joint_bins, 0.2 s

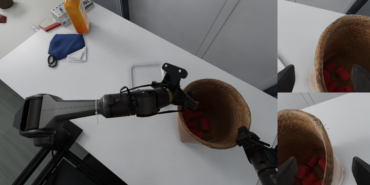R joints -11 79 -65 37 42 -21, 396 -309 273, 73 19 -66, -7 -93 -35, 72. L joints -50 109 -105 26 47 -66, 414 -54 266, 70 -27 -66, -6 -94 32, 73. Camera 157 -50 762, 30 22 -93, 58 -81 0

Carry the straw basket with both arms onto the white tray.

133 141 129 135 114 121 184 131 141 123 129 120 127 183
